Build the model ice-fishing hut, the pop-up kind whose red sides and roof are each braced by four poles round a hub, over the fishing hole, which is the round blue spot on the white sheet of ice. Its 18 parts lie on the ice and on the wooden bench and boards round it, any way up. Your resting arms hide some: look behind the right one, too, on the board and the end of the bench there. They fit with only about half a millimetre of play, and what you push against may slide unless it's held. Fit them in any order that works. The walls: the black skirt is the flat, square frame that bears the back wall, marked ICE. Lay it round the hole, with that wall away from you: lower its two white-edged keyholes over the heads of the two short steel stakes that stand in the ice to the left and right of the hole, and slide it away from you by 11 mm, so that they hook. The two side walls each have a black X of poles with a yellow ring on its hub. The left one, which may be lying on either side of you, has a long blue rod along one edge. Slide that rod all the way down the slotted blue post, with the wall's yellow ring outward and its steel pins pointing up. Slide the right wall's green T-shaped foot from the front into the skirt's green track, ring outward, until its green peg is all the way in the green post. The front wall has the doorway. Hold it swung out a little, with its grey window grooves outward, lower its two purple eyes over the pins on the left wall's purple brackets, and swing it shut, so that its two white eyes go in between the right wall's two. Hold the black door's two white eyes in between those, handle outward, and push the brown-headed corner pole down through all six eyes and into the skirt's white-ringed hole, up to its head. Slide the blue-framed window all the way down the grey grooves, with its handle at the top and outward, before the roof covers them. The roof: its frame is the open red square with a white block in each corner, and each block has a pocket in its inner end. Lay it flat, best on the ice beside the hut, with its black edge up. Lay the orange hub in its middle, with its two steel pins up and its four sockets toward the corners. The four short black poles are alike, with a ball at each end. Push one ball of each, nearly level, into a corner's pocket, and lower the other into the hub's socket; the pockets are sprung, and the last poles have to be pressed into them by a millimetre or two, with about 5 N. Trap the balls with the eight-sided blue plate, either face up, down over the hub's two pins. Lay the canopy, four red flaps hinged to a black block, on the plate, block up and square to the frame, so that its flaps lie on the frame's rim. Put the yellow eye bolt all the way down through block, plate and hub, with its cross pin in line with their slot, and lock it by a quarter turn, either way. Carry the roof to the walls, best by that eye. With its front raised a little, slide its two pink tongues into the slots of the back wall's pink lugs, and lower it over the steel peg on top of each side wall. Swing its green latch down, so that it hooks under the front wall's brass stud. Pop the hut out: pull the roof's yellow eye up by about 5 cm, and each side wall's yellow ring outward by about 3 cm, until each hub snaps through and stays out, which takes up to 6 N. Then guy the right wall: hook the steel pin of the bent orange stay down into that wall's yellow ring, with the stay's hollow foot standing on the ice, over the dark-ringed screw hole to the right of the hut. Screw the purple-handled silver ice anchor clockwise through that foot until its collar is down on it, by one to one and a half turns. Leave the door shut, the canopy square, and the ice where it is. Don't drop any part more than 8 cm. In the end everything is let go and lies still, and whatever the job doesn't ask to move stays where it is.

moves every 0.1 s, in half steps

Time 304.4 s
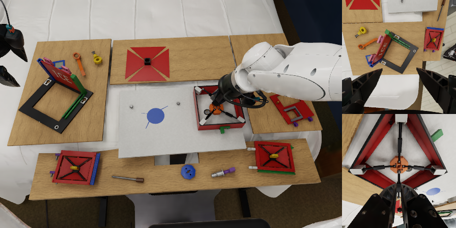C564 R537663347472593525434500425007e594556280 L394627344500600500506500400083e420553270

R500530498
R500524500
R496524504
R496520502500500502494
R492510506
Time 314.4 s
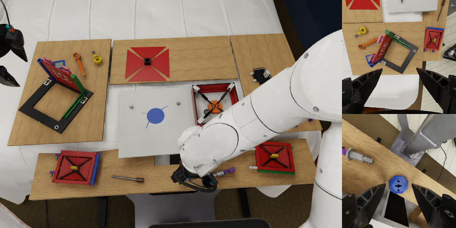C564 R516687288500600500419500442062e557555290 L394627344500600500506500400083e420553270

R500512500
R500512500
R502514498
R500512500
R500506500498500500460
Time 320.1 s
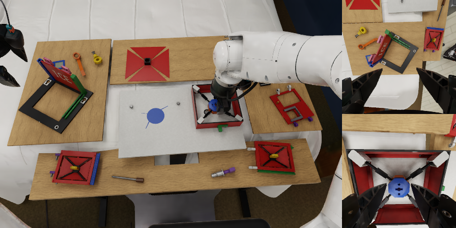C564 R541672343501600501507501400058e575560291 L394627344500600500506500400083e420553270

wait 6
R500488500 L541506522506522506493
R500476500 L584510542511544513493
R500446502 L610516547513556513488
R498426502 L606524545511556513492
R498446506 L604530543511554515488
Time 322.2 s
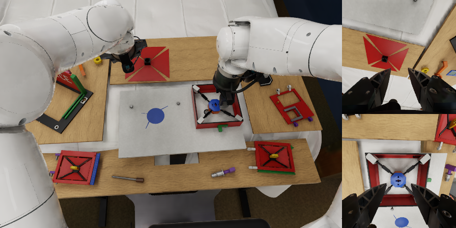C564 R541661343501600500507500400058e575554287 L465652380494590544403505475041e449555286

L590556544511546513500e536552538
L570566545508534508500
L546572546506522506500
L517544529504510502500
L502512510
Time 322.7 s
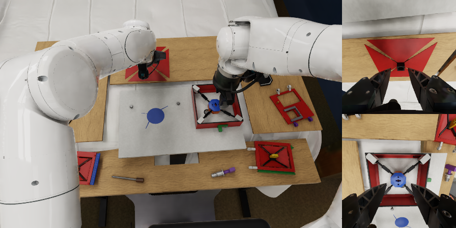C564 R541661343501600500507500400058e575554287 L478666389499587549400501498041e456567293

L496494506
L498498504
hold
hold
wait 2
L500516510
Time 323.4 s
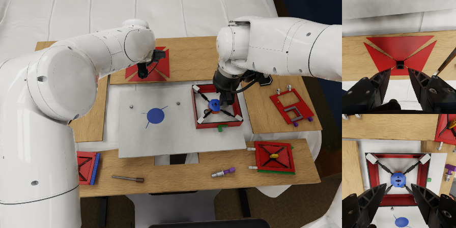C564 R541661343501600500507500400058e575554287 L478666390499587550400501498041e457568294

L501528516
L501526512
L499518514
L499516514
L500516510
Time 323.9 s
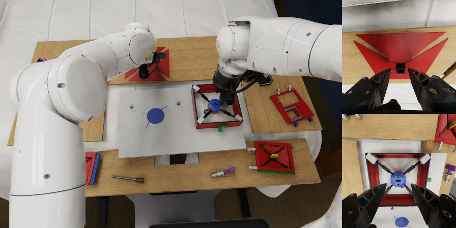C564 R541661343501600500507500400058e575554287 L478672393499587550400501498041e458575296

L502512508
L500508504
L500510504
L500510506
L500512506
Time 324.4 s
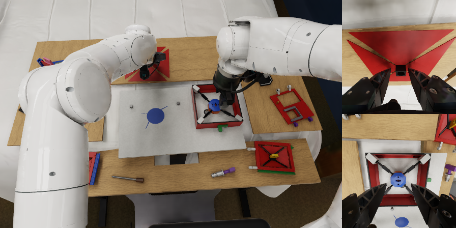C564 R541661343501600500507500400058e575554287 L478674394499587550400501498041e459578297

L500508504
L500504502500500502460
L502500500500500500460
L500500500500500500474
L500500500500500500478
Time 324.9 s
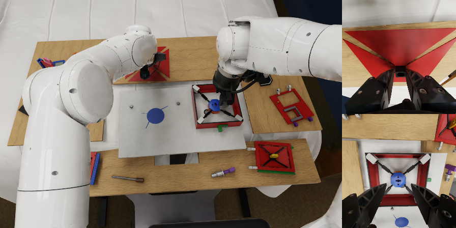C564 R541661343501600500507500400058e575554287 L478675395499587550400500498024e459578297

L500500500500500500478
L500500500500500500478
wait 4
R519462521 L500474500
R536422544 L500448500
R549402566 L504420498500502500490
R549404564 L510414492498504500490
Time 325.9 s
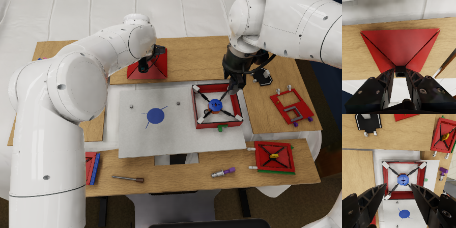C564 R548647350500600499507499400058e576552285 L478664395499587550400500499024e458571295

R568420553 L541430470500526498490
R584436546 L571454445500546498490
R595490517 L584476426498554500490
R597536491 L586480428500556500490e483458477
R580574462 L584484428500556500490e483468479
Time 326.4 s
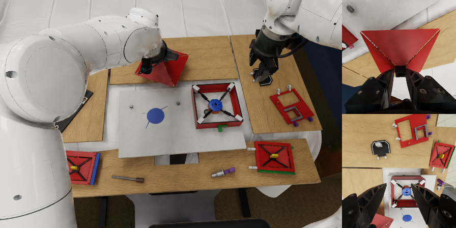C564 R568643355501600501507501400058e583552283 L496653381520587546409499541024e456557289

R562588453 L588482428498554498490
R553596446 L588480428498554498490
R555596447 L585480430500556498490
R532558465 L586480428500556500490
R513520483 L585480430500556500490
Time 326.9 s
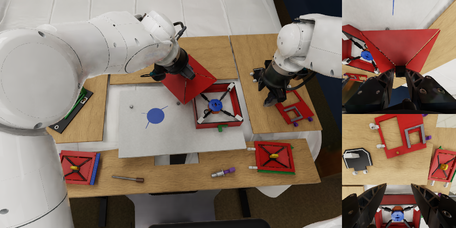C564 R578661345501600500506500400058e593555280 L518649363540587529440500580024e457552285

R502500500 L585478430502556498490
L583480432502556498490e516498499
L585480430500556500490e522502503
L587478432500554498490
L564508453500540498490
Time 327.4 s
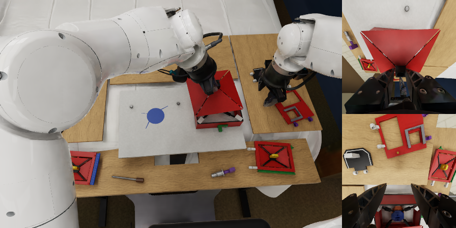C564 R579661345501600500507500400058e593555280 L539645345550586507486500599024e463552285

L539538472500524500490
L517532487500510500490
L506508496
hold
hold
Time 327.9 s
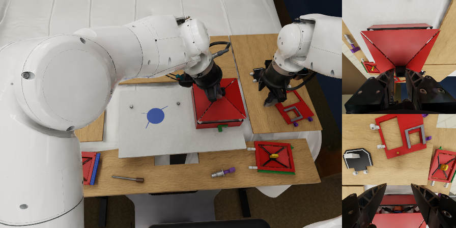C564 R579661345501600500507500400058e593555280 L542650343550586503493500600024e466555287

hold
L500526500
L500550502
L498542498
L500532500
L500532502
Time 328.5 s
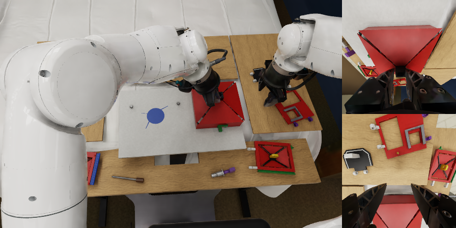C564 R579661345501600500507500400058e593555280 L542657343551586504493500600024e467558289

L498536498
L500528502
L500524502
L500520502
L500516500
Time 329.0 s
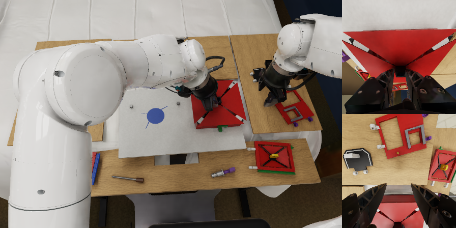C564 R579661345501600500507500400058e593555280 L542664343551586503493500600024e467563291

L500514500
L500510500
L500512500
L500512502
L500512502
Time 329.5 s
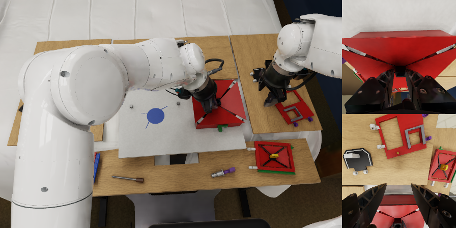C564 R579661345501600500507500400058e593555280 L542667342551586503493500600024e468564292

L500508502
hold
hold
hold
L500500500500500500514
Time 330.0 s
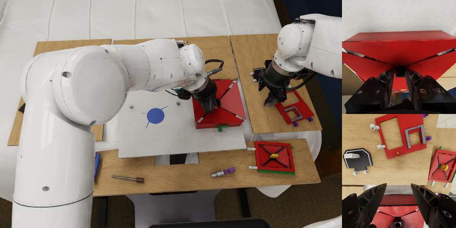C564 R579661345501600500507500400058e593555280 L542668343551586503493500600024e468565292

L500500500498500500511
L500500500498500500509
hold
hold
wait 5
L488482499
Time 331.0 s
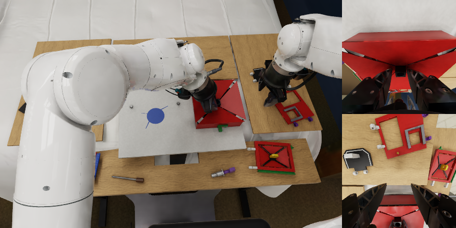C564 R579661345501600500507500400058e593555280 L542667342551586502493501600033e467564292

L478462499
L450442504502502504500
L428436503504504508500
L421450510504506510500
L430470509501508512500
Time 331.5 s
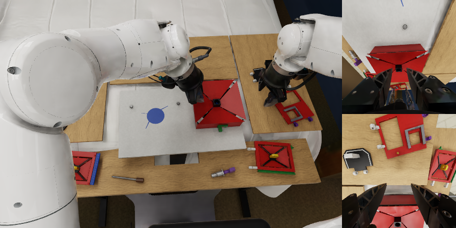C564 R579661345501600500507500400058e593555280 L527655343546589502497500600033e461554287

L431476511503508512500
L455480512504504506500
L453484510502506508500e478492493
L442484507504508510500
L433476515506506510500
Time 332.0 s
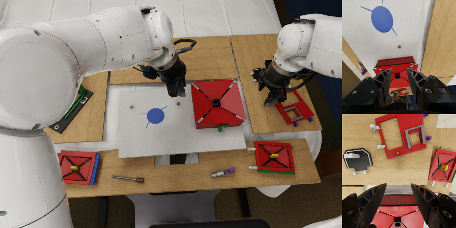C564 R579661345501600500507500400058e593555280 L512650346537593502503497600033e456551284

L456486508502506508500
L453488510502506508500
L441484511504508510500
L429478515504508510500
L453486510502506506500
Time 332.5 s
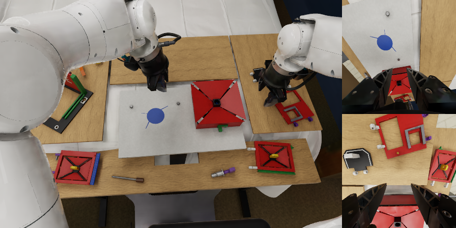C564 R579661345501600500507500400058e593555280 L498647348529596501510496599033e453548282

L451488512504504508500
L439486511504508510500
L427480515503508512500
L453486510504504508500
L453488510504504508500e480498495
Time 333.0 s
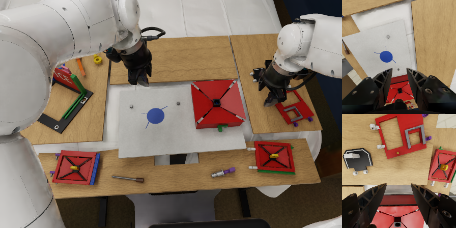C564 R579661345501600500507500400058e593555280 L484644351521598502515495599033e451547281

L439488509504508510500e478500497
L431486513504508510500
L453488510502506508500
L451490512502506508500
L439488513504508510500
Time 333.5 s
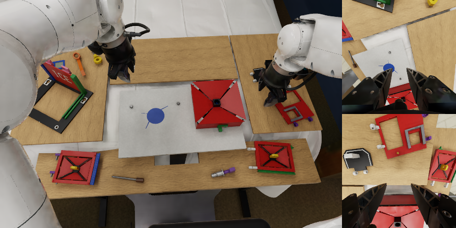C564 R579661345501600500507500400058e593555280 L469641353512599502522495597033e447547280

L427488513503508512500
L454490508502506508500
L451492510502506506500
L437492511504508510500
L425490512503506512500
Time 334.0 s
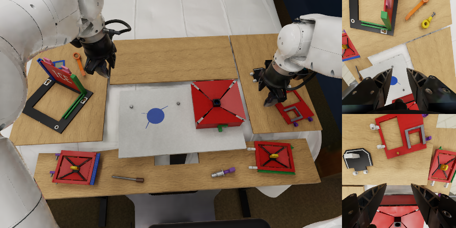C564 R579661345501600500507500400058e593555280 L454639355503600504529496596033e445547279

L454492508502506508500
L451492510504506508495
L439494511504508510495
L425492512503508512500
L451496510502504508500
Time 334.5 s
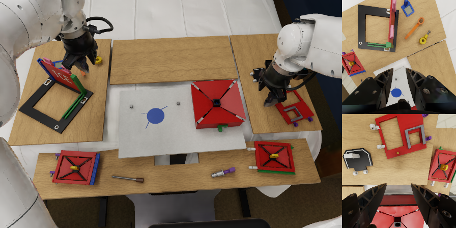C564 R579661345501600500507500400058e593555280 L439637358495600506535496594029e442548279

L451496510502504508500e480508501
L437496511502508510500e478510501
L429496513504510510500
L454496508504506508500
L452498508502504508500
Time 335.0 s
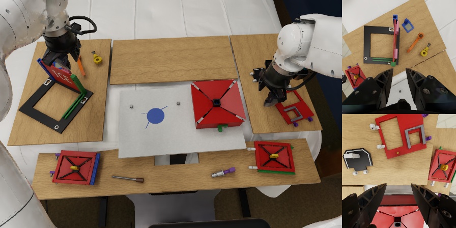C564 R579661345501600500507500400058e593555280 L425637360486599508540498592029e439550280

L441500511502508510500
L435502511504508510500
L450500508504506508500
L464510506502504506500
L474518505
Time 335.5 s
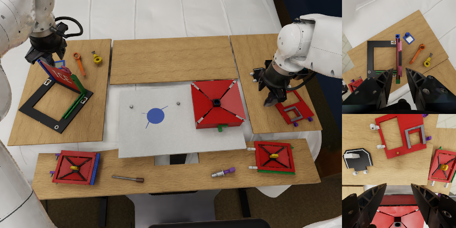C564 R579661345501600500507500400058e593555280 L412638363480597511545499589029e437552281

L480520503
L484514503500502502500
L488512503
L490510504
L490508502
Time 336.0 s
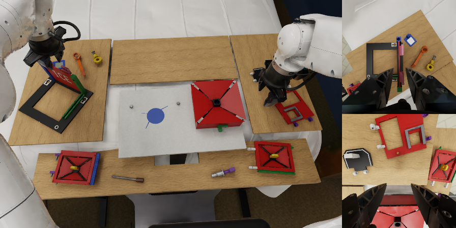C564 R579661345501600500507500400058e593555280 L409641363479597511546500589029e436555282

L490508502500502502500
L490510502
L492508502
L496504502
hold
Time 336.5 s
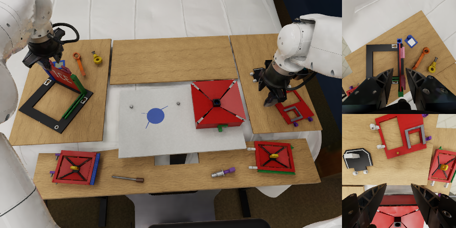C564 R579661345501600500507500400058e593555280 L407643364478597511546500589029e435556283

hold
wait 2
L496516502
L492530504
L492530500
L492522502
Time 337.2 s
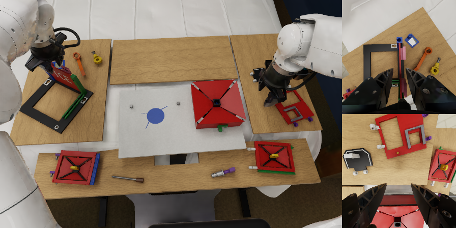C564 R579661345501600500507500400058e593555280 L406648364478597511547500588029e435559284

L492520502
L494518500
L494514502
L496510502
L496510500
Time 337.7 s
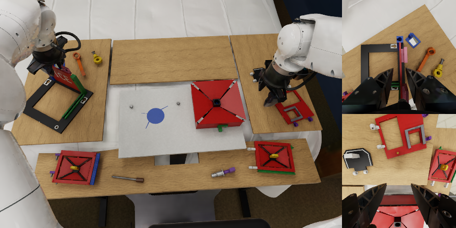C564 R579661345501600500507500400058e593555280 L405652365478597511547500588029e435561285

L496510502
L496512502
L496510502
L498504500502498502471
L498500500502498502471
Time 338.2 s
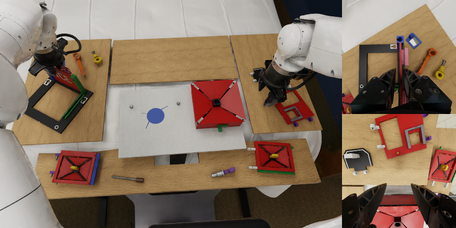C564 R579661345501600500507500400058e593555280 L404654365477597512546500589010e434562286

L500500498500500500485
hold
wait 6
L500474500
L500448500
L532436500502494500497
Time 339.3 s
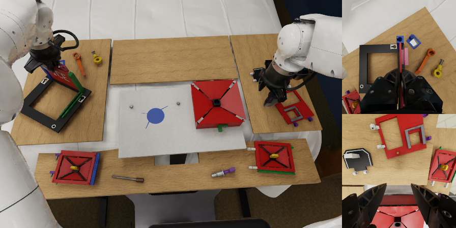C564 R579661345501600500507500400058e593555280 L405648364477597511545501589004e435559284

L564444495502488500497
L582470492500488500497
L575490490500488502497
L573498487500488500497
L548496492500492500497
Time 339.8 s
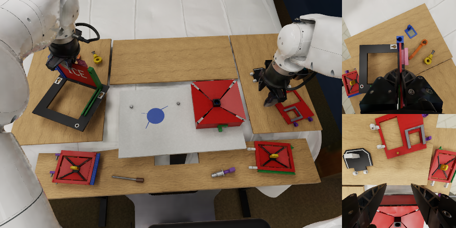C564 R579661345501600500507500400058e593555280 L421643362476597509535500594004e442552282

L548496492500492500497
L561498489500488500497
L579496490500488500497
L548496492500492502497
L548496492500492500497
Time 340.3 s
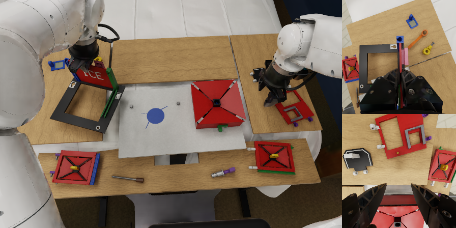C564 R579661345501600500507500400058e593555280 L436643359475597506526501597004e449549282

L561496491502488500497
L579496490502488500497
L548496492500492500497
L546498492500492500497
L561496491500488502497
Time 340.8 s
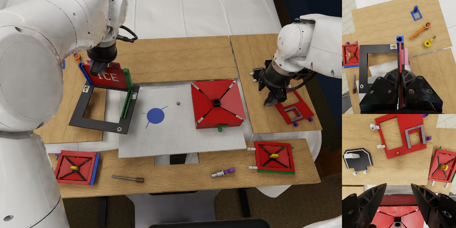C564 R579661345501600500507500400058e593555280 L450642356475597504516500599004e455548282

L579496488500488500497
L548496494500492500497e512502503
L546496494500492500497e512504503
L562498493502488500497
L581498490502488500497
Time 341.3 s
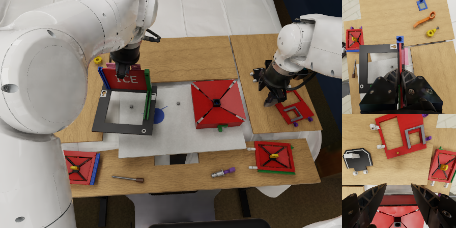C564 R579661345501600500507500400058e593555280 L466642353474597501506500600004e462549283

L548498492500492500497
L548496494500490500497
L554496493500488500497
L562498491500492498497
L546498494502492500497
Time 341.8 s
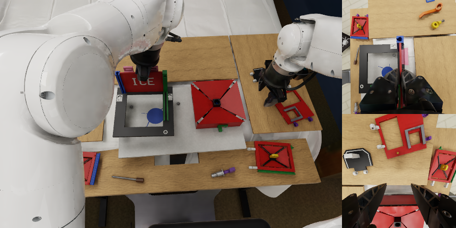C564 R579661345501600500507500400058e593555280 L479642351474597499497500600004e469550283

L532498498502494500497
L522508499
L514514499500496500497
L514518499
L512512501
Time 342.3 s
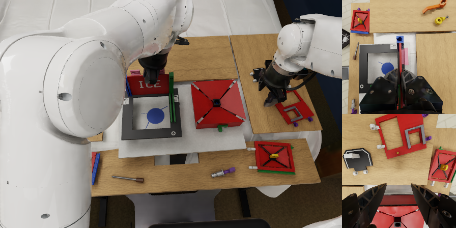C564 R579661345501600500507500400058e593555280 L483645350474597498494500600004e471552284

L512510501
L512508501
L510510500500498498497
L510508500
L508508500
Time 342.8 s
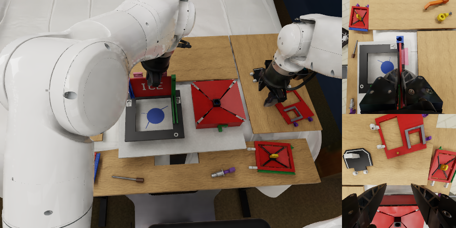C564 R579661345501600500507500400058e593555280 L485648350475597498493500600004e472553285

L506502500
L506500500
L504498500
L504498500
L504498500
L504498500
L504498500
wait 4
L500512500
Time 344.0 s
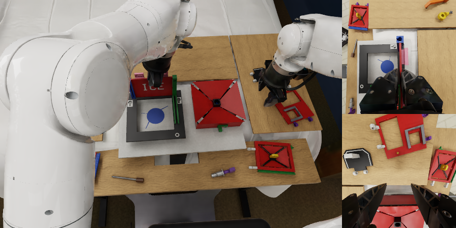C564 R579661345501600500507500400058e593555280 L485648350475597498493500600004e472554285

L500522500500498500497
L498526496
L498522498
L500518498
L500512498
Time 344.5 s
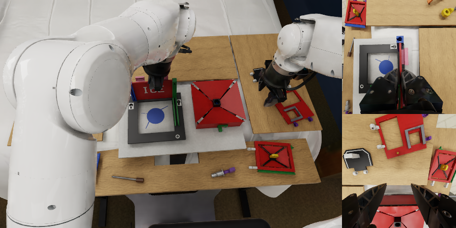C564 R579661345501600500507500400058e593555280 L485653350475597498492500600004e472556287

L500510498
L500512498
L498516498
L500516498
L500510500
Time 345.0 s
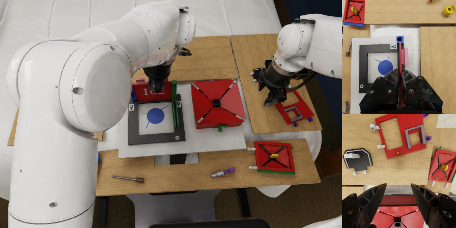C564 R579661345501600500507500400058e593555280 L485655350475597498492500600004e472557287

L500504500e490504504
Le490504504
hold
hold
hold
L500502502502500500497
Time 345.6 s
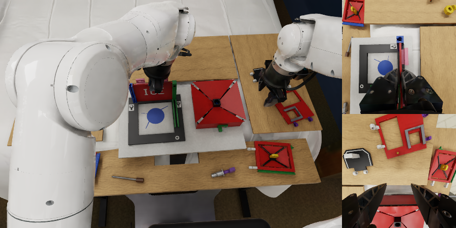C564 R579661345501600500507500400058e593555280 L485656350475597498492500600004e471557288

L502502506
L502502508
L500502510
L498500508
L498500504
